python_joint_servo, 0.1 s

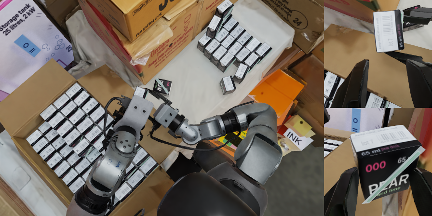R joints -18 -42 44 -29 24 3 -53, 303 -114 149, 100 3 2, 2 -99 13, 44. L joints -101 34 -52 -9 -87 76 11, 288 -66 208, 36 -56 -74, -93 -24 -27, 34. Camera 155 -19 854, 12 -15 -98, -78 -63 0
right.servo_j([-0.306, -0.726, 0.773, -0.506, 0.414, 0.049, -0.919])
right.gripper.move(0.044)
left.servo_j([-1.769, 0.602, -0.901, -0.158, -1.516, 1.324, 0.197])
left.gripper.move(0.034)

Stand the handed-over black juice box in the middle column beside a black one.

right.servo_j([-0.336, -0.677, 0.804, -0.507, 0.364, 0.094, -0.941])
right.gripper.move(0.033)
left.servo_j([-1.788, 0.572, -0.896, -0.123, -1.547, 1.333, 0.251])
left.gripper.move(0.033)
